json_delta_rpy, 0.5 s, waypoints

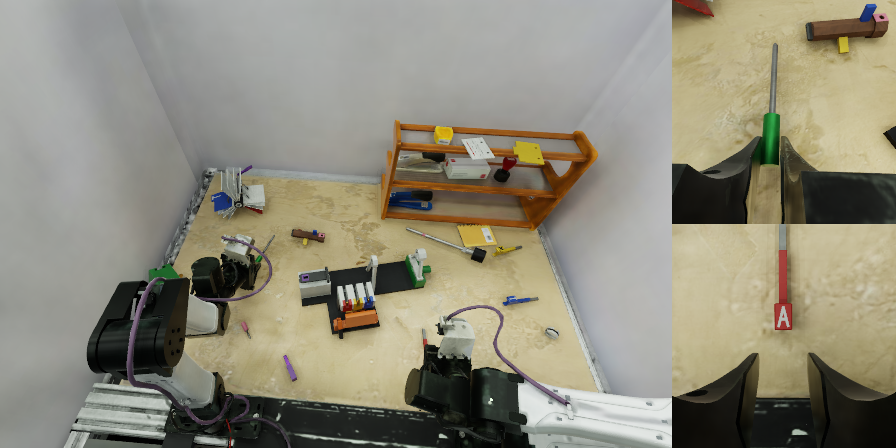R 114 -159 73, 66 0 -75, 1 -100 1, 39. L 360 301 52, 92 -25 -31, -27 -96 -1, 14. Camera -83 53 819, 62 4 -79, 8 -100 2

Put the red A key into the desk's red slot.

{"right": {"position": {"x": 0.1, "y": 0.0, "z": 0.1}, "grip": 0.45}, "left": {"position": {"x": -61.6, "y": -49.9, "z": 53.8}, "rotation": {"roll": -8.1, "pitch": 4.0, "yaw": -26.7}, "grip": 0.00}}
